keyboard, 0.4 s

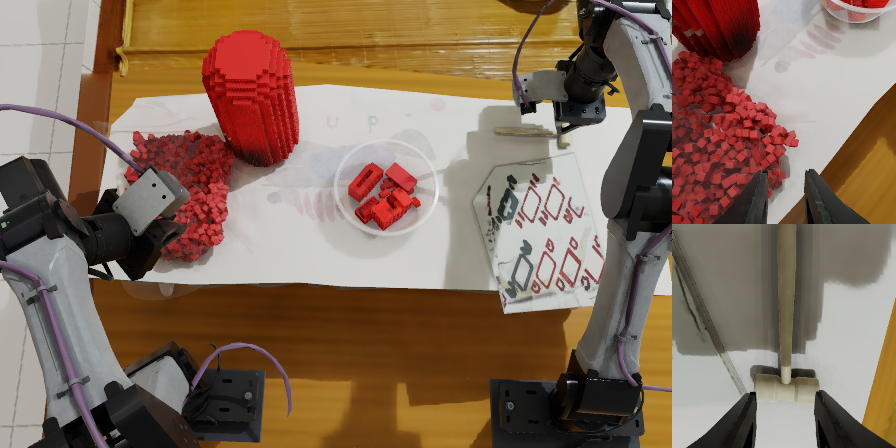R 363 881 488, 0 100 -5, 6 5 100, 29. L -228 760 266, 48 77 42, 67 -1 -75, 19. Camera 933, -1 94 33, 100 1 0

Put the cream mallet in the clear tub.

R> a5 f14
